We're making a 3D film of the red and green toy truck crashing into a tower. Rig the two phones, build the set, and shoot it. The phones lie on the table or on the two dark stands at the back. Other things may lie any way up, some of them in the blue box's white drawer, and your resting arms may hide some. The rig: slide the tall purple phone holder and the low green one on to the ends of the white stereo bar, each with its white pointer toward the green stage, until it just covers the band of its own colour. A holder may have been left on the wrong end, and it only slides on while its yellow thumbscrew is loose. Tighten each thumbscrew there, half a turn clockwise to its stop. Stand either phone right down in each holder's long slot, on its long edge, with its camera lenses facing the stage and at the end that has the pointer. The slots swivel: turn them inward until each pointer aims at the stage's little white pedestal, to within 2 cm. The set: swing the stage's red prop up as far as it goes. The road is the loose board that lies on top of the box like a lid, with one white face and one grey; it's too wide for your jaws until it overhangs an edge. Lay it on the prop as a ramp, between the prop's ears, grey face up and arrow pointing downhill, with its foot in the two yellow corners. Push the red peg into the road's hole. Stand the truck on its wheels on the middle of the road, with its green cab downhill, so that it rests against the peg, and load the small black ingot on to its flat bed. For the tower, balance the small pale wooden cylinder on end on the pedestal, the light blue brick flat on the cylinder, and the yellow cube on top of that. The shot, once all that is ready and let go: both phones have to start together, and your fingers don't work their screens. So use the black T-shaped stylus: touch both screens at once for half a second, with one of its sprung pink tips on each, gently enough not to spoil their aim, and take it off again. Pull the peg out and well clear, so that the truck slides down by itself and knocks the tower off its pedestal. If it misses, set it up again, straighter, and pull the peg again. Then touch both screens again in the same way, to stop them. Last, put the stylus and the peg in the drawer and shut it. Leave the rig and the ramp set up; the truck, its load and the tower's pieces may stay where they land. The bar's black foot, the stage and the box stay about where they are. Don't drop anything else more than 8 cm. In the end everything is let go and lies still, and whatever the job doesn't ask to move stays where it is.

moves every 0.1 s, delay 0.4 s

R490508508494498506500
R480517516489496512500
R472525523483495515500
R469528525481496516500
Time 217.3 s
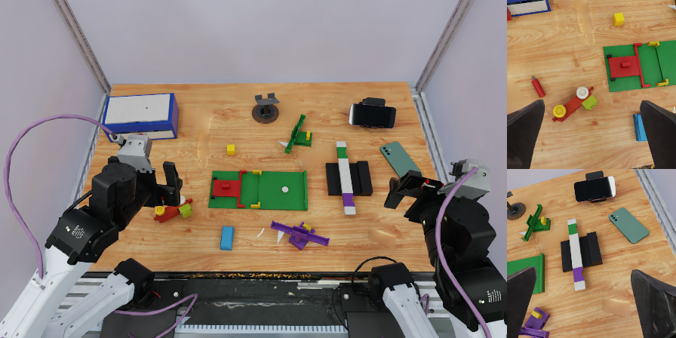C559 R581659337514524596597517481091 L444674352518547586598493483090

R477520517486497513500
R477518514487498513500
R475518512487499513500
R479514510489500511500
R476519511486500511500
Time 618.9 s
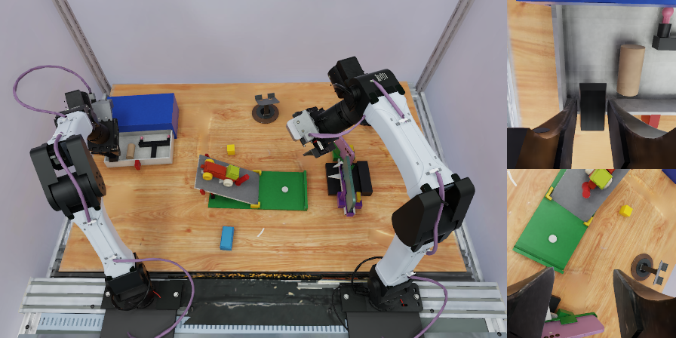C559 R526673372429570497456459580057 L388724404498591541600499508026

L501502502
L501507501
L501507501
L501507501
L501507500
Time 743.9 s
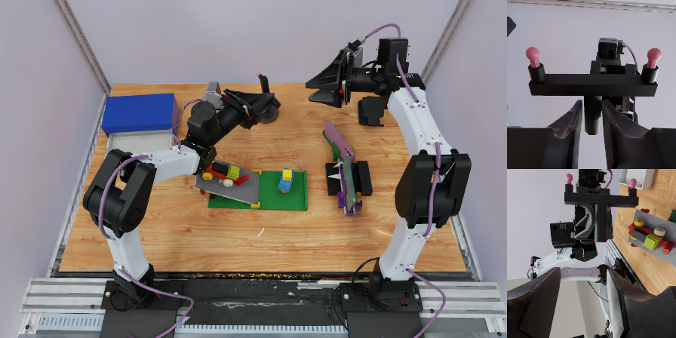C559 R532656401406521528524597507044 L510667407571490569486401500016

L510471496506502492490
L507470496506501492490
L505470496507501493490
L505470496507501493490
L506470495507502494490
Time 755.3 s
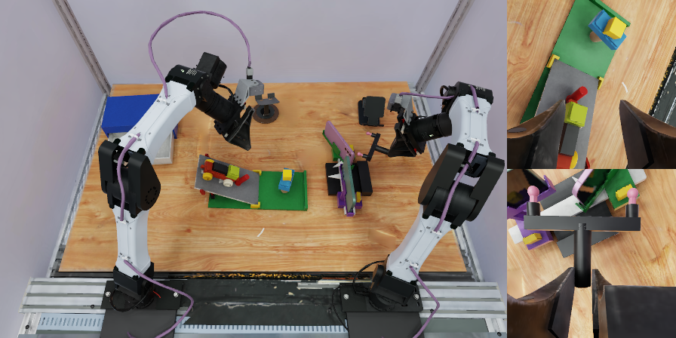C559 R590703382434572520540512591016 L494689386565576497535467412049

R494510484495497504490 L495531482502517524500
R495505487495498504490 L493532482502517525500
R495502487495499504490 L491532483503517526500
R494502486494499505490 L490532484503516526500
R494502486494500505490 L491531485504516526500
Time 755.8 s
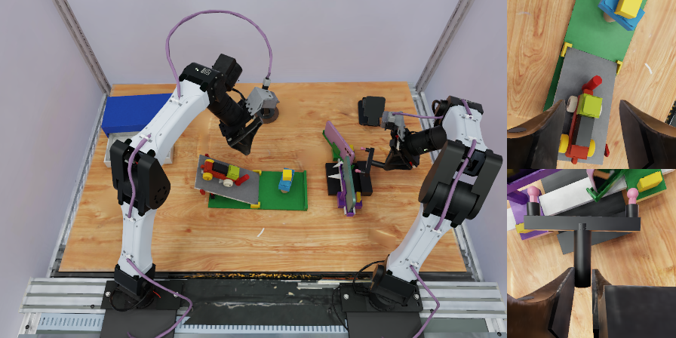C559 R590711379433572515533511594016 L494693384548588497524484404049

R494502486494500505490 L492529484502514523500
R494501487494500504490 L492528483500512520500
R495499491495500504490 L492529482497510519500
R496498495497501503490 L491529482494507516500
R497498498 L492529481493506515500
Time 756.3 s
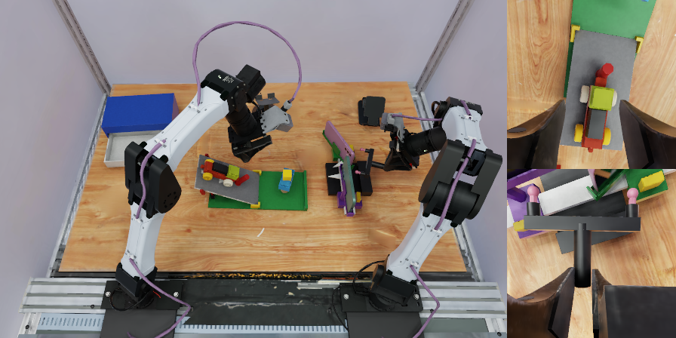C559 R589712378432572514532512594016 L494696382528596504509501400049

R499497500 L492530479492506514500
R499498501 L492530478491505513500
R499498502 L493529479490504512500
R499498502 L493525481490502510500
R499498502 L493524483490502509500
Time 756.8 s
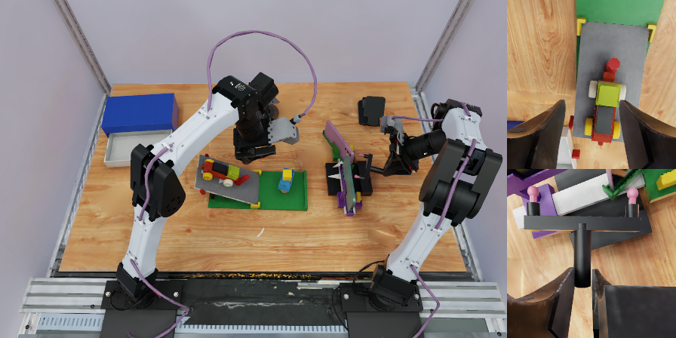C559 R589712375430571510532518593016 L494698381518598509499509400049

R500499502 L493524483490501509500
R500499501 L493524483490501508500
L493524482490501508500
L494522484491501507500
L495515487493501505500
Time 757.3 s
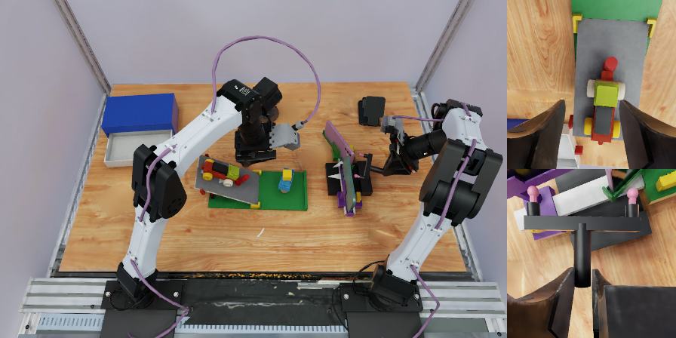C559 R588712376430570511532518593016 L494699381515598509497509400049

L498506493496500502500
L499499497
L500498499
L501498500
L502498500
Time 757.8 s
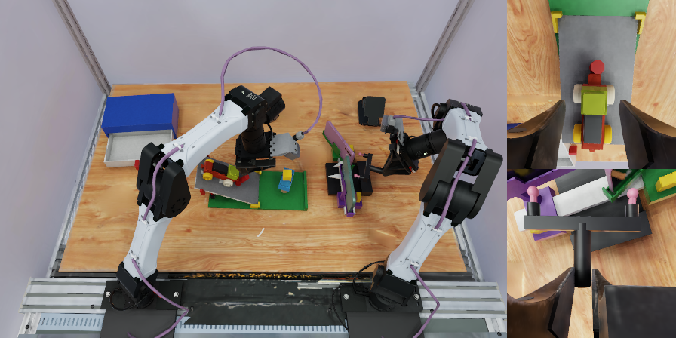C559 R588712376429570511532518593016 L493705377508600500496501400049

L502498500
L501498500
L501498500
L501498501
L501498501
L501498501
L500498501
L500498501
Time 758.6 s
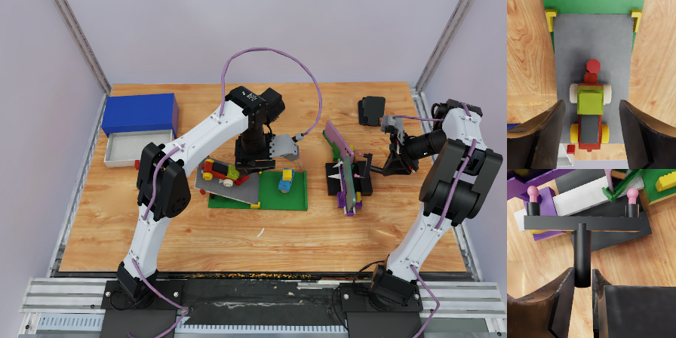C559 R588712376430570511532518593016 L493705376508600500495500400049

L500498501
L500498501
L500498501
L500498501
R496499502500498499490 L500498501
R491499504 L500498501
R488499505500497499490
R486499506500496499490
R488499505500496499490
R491499505500497499490
R493499505500497499490
R493499506501497499490
